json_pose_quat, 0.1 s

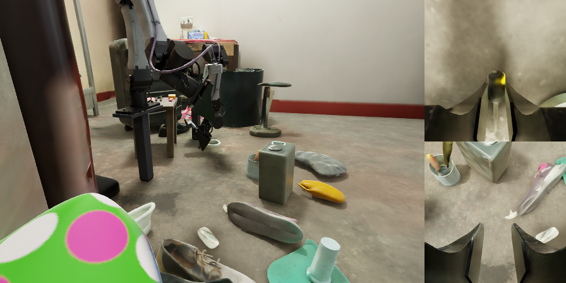R 321 -349 320, 78 32 -54, 38 -92 -1, 35. L 116 80 32, -41 -23 -88, -47 88 -1, 20. Camera 545 -1024 490, -30 89 -34, 95 32 0
{"right": {"position": [0.321, -0.349, 0.320], "rotation": [0.096, -0.862, -0.169, -0.468], "gripper": 0.035}, "left": {"position": [0.116, 0.080, 0.032], "rotation": [0.233, 0.232, -0.942, 0.062], "gripper": 0.020}}

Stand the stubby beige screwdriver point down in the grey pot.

{"right": {"position": [0.321, -0.350, 0.320], "rotation": [0.095, -0.862, -0.168, -0.468]}, "left": {"position": [0.125, 0.084, 0.101], "rotation": [0.224, 0.212, -0.950, 0.051], "gripper": 0.000}}
